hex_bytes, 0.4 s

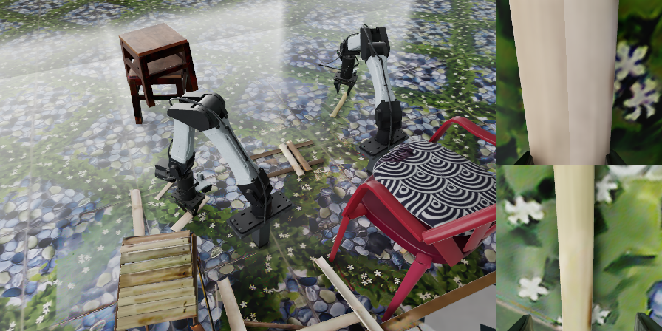R 462 975 1528, 4 100 2, 89 -2 -45, 48. L -217 1015 813, 0 100 -1, 84 0 -54, 31. Camera 1049, -1 70 72, 100 1 0

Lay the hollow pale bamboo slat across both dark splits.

81281F8988037FA81581880C8198057DB805801BBE
